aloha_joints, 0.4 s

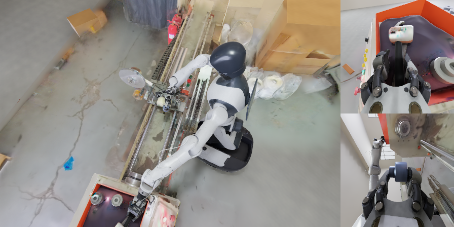R joints -166 97 130 -61 120 -33 45, 405 238 381, -17 98 -9, 1 -9 -100, 46. L joints 147 13 -120 -23 -40 26 -11, 227 1031 514, 5 95 -30, 100 -6 -2, 36. Camera 78 818 1655, 19 -39 -90, -90 -44 0
[2.574, 0.225, -2.090, -0.393, -0.690, 0.447, -0.185, 0.30, -2.893, 1.685, 2.272, -1.059, 2.099, -0.570, 0.782, 0.38]

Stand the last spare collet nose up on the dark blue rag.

[2.212, 0.145, -2.009, -0.540, -0.389, 0.532, -0.247, 0.30, -2.893, 1.685, 2.273, -1.059, 2.100, -0.571, 0.783, 0.00]
